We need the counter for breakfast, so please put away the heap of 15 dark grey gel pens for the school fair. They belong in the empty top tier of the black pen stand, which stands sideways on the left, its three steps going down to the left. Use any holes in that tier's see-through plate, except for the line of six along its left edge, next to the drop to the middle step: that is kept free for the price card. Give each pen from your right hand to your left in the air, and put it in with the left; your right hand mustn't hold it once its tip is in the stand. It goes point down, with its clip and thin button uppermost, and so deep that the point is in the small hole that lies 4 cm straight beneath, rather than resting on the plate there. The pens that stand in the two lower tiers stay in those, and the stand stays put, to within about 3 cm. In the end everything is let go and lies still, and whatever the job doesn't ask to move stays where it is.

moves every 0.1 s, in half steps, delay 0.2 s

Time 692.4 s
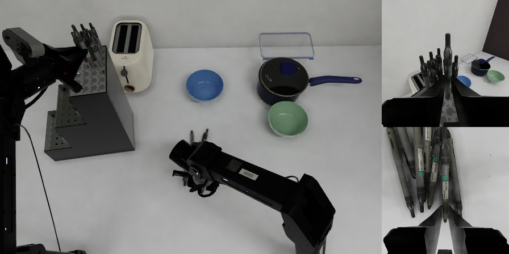C564 R508726312504600506598498482010 L444631362563524574577498436010

R473430501503468507491 L501524503
R477452499502476504491 L499518502
R472456498502474504491 L499518502
R463450502504470505491 L499520502
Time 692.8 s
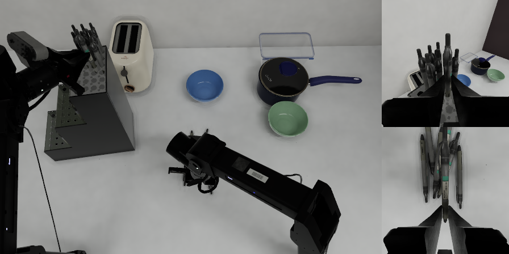C564 R505715313499600509600502494010 L444634362563524574576498436010

R467460502504476505491 L499518502
R468464500503476502491 L499514502
R468464500503476502491 L497510501
R466462501505476503491 L497508501
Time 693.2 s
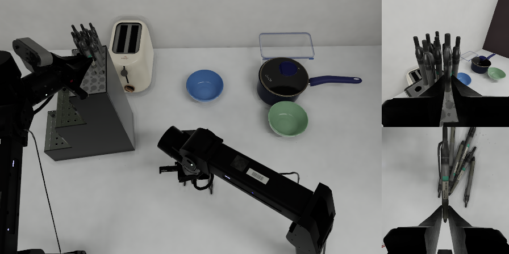C564 R499707314495599512599504510010 L445638362563524574576498436010

R480476501503484502491 L497506501
R483484501502486501491
R483482501502488501491
R480482501503488502491
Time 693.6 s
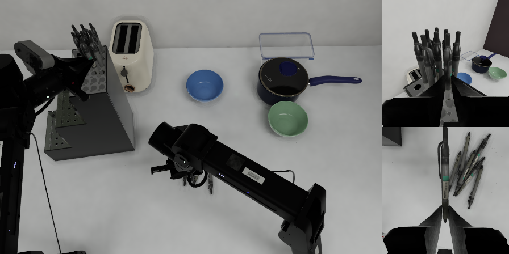C564 R493701314492599514597505522010 L445639362563524574577498436010

R486484500502488501491
R487488501502490501491
R488488499502492501491
R487488501502492501491
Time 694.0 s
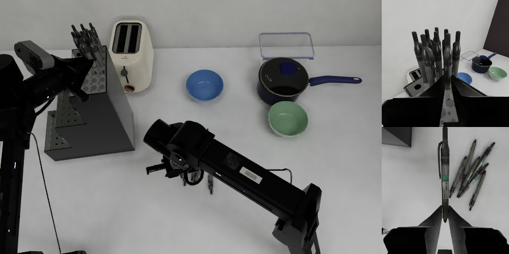C564 R491698315490598515596506528010 L445639362563524574577498436010

R487488501502492501491
R490492501502494501491
R494496498
hold
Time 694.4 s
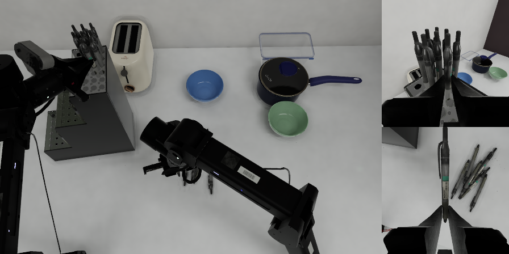C564 R489696315489598515595506532010 L444639362562524574577499436010

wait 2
R497486501504494505491 L500500500500500500514
R499474502507488507491 L500500500500500500509
R502462501509486511491 L500500500500500500505
R505460503511484512491
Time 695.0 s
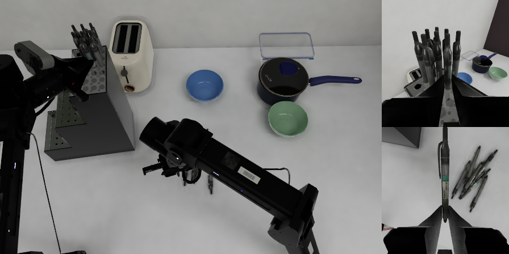C564 R489693315486598517593507536010 L444639362562524574577499436018

R507462504511484512491 L491496492
R508462506510484514491 L483492482
R509464504510484514491 L481480463500502500508
R511464505512484515491 L483470450500502500508
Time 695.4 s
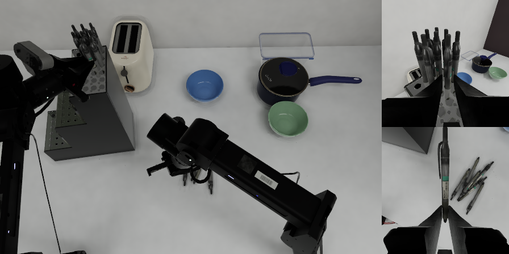C564 R490687316479596521589510544010 L444639361562524575577498436018

R511464505513484513491 L501470438500502500505
R512462508513484513491 L517476435
R514464507513484513491 L532488435496504495500
R516466506513484513491 L537494438489502491500
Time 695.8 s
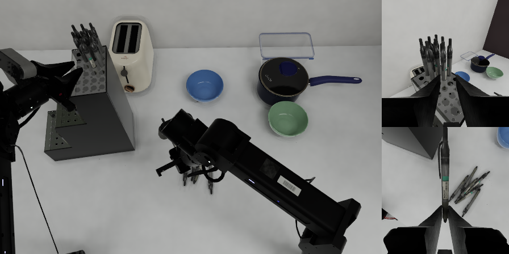C564 R494680316469591526583512554010 L441633350561523576578499437025

R516466506513484513491 L543498442484498484500
R514464507514484514491 L547502447482496481500
R517464507514486514491 L550508454480496479500
R516464506514484514491 L551508457481496478500
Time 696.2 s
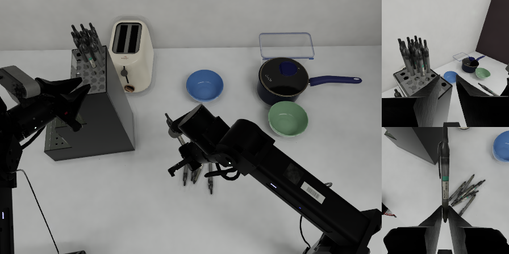C564 R498674317462588530578513561010 L449631339563523574577491437025

R514464507515484513491 L554510459481496478500
R513464509515484513491 L554508462481496478500
R513462509515484513491 L557508466483494479500
R512462508515484513491 L557508469483494479500
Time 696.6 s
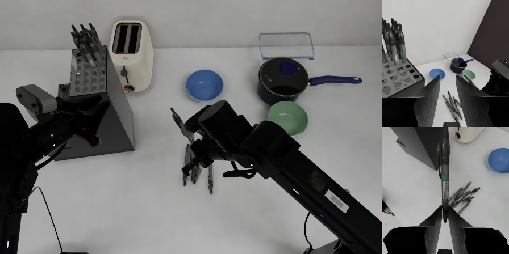C564 R503668319453581535572511569010 L461634329566524571574470440025

R508460510515486513491 L557510473483492479500
R504458512517486514491 L557512476483492479500
R493460514517486514491 L557516483483492479500
R483462518517484514491 L558518489483494479500
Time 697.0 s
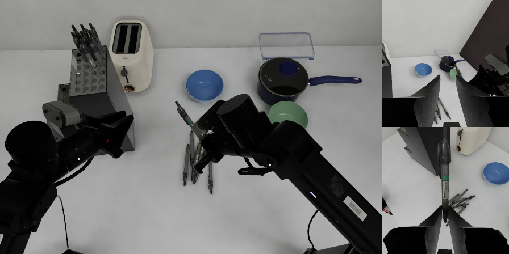C564 R506662321447576538566509574010 L472637323568524569571456445025

R483474510512488511491 L554518495485494480500
R489482505507494507491 L547516502488494482500
R493488500504496505491 L535512505490494486500
R494488498501498506491 L521502504495496489500
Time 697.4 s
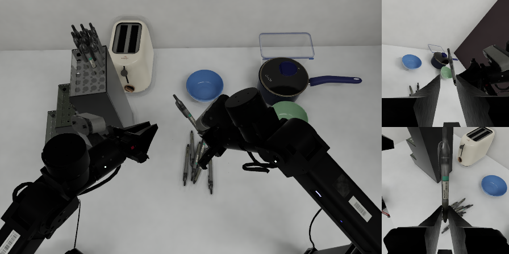C564 R504658324442570540561506579010 L485642321570524568566441453025

R494488498501498506491 L516500506497496491500
R494490498501498506491 L517504507497498493500
R496492499 L518506505497498493500
R497494501 L516504506497498493500
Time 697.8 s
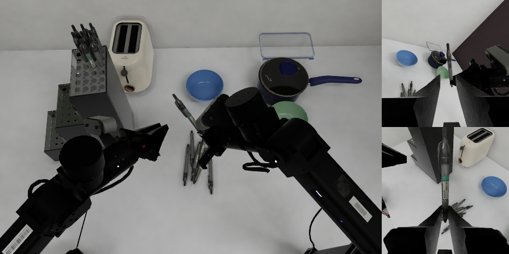C564 R504658324441570540560506579010 L489644322570523568563436457025

L514500504497498493500
L513502506499498494500
L512504503499498494500
L511502505499498494500
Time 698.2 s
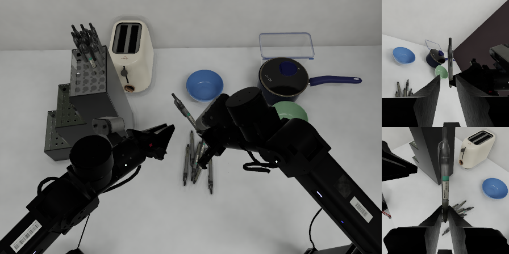C564 R504657323440569540560506580010 L491646322570523567562433459025

L508498503
L503496502
L500494500
L500494500
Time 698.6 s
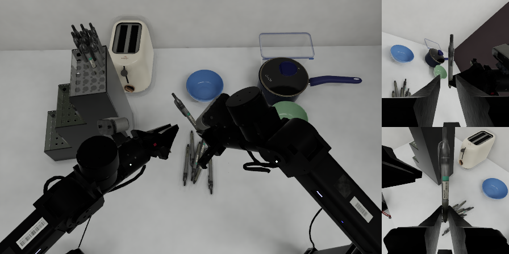C564 R504657324439569540560506580010 L493647323570523567560431461025

L499494502
L500494500
L500494500
L500496500
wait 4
L522504514501502503500
L546508528
L544512532
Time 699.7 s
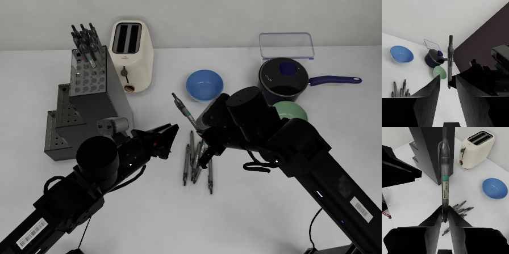C564 R504657324439569540560506580010 L494646324570522568560431460025

L530510527
L517502518
L512500511
L507500504502500501475
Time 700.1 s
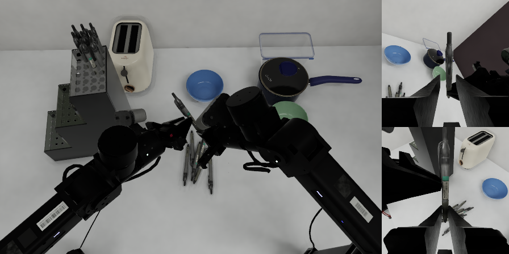C564 R504657324439569540560506580010 L501649329570523567561431460025

L501500503502500501475
L499500502501500503488
L499500502501500503491
L499500502501500503491
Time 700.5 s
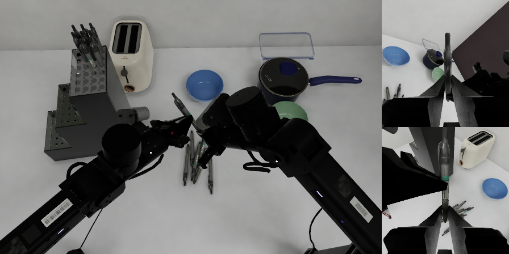C564 R504657324439569540560506580010 L502649329570523567561431460009

L500502500502500501491
R501502498501500498514
R501502498501500498513
R501502498500500500509
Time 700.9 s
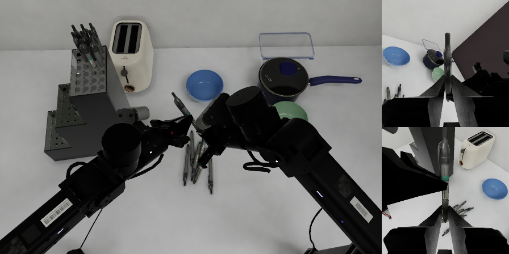C564 R504657324439569540560506580012 L502648329570523567561432460009

hold
hold
hold
R512488493 L489492509
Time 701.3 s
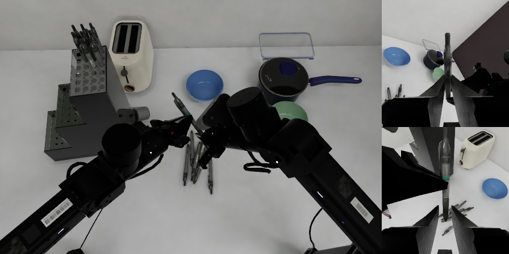C564 R504657323439569540560506580021 L502649329570523567561432459009

R522474486 L477484520
R521496495502492489500 L469460520506502506491
R513524509503486481500 L468444515511504512491
R508540513503484478500 L473448508512506515491
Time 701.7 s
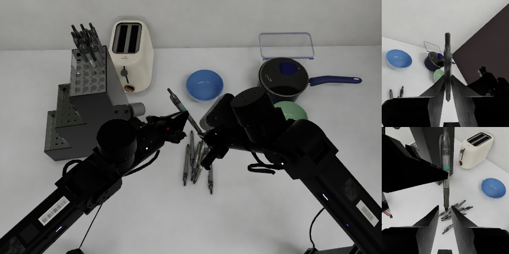C564 R506654322439568541560505580021 L497645333568523569563433460009

R503542514504484479500 L467454514512506518491
R499540516506482480500 L461458519512506518491
R498544521504484479500 L461462519512506518491
R497548522503482478500 L458462520512504518491
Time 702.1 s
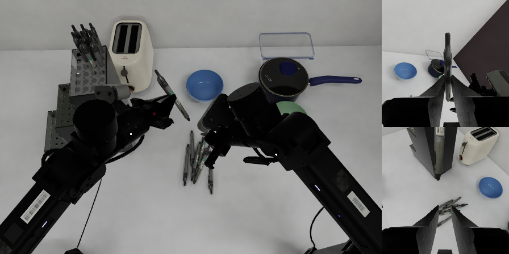C564 R506661326445575537551495586021 L491634336568522570567444452009

R497548522503482478500 L457462522512506518491
R497542519503482481500 L459466521510506517491
R494548523506478477500 L459470518510506517491
R493556529505476474500 L456474519510504517491
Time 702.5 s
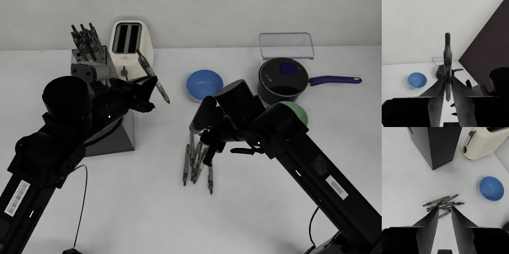C564 R506670330451581533542489590021 L483626341566523571572454448009

R493564532503472471500 L453478517512506515491
R494566530503472471500 L451480515512506515491
R494564527502470472500 L448484513512506515491
R494564527501470474500 L446488512510506517491
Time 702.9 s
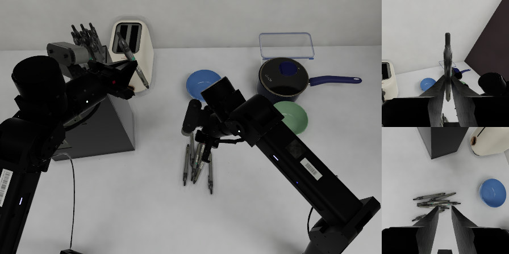C564 R504682336461588528523480595021 L472620346565523573576467443009

R494566527499470473500 L444494508509506516491
R495568526497468472500 L443500505510506514491
R496570521496468473500 L443506503510508514491
R498570518495468475500 L444510501512508515491
